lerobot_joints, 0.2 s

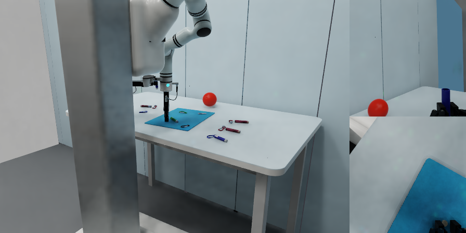R joints 77 123 -162 -62 -116 -61 145, 209 21 17, 0 1 -100, 83 56 1, 16. L joints 8 -111 105 38 33 83 -29, 264 132 172, 62 -78 0, -78 -62 0, 12. Camera -765 -737 390, 78 57 -28, 59 -81 -1
{"right_j1.pos": 76.6, "right_j2.pos": 122.7, "right_j3.pos": -162.4, "right_j4.pos": -62.2, "right_j5.pos": -115.7, "right_j6.pos": -60.7, "right_j7.pos": 145.0, "right_grip.pos": 26, "left_j1.pos": 8.3, "left_j2.pos": -111.2, "left_j3.pos": 105.3, "left_j4.pos": 37.9, "left_j5.pos": 33.0, "left_j6.pos": 83.4, "left_j7.pos": -29.4, "left_grip.pos": 19}

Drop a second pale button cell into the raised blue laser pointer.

{"right_j1.pos": 75.3, "right_j2.pos": 123.5, "right_j3.pos": -161.4, "right_j4.pos": -61.5, "right_j5.pos": -117.3, "right_j6.pos": -61.4, "right_j7.pos": 144.2, "right_grip.pos": 24, "left_j1.pos": 8.3, "left_j2.pos": -111.2, "left_j3.pos": 105.3, "left_j4.pos": 37.9, "left_j5.pos": 33.0, "left_j6.pos": 83.4, "left_j7.pos": -29.4, "left_grip.pos": 0}
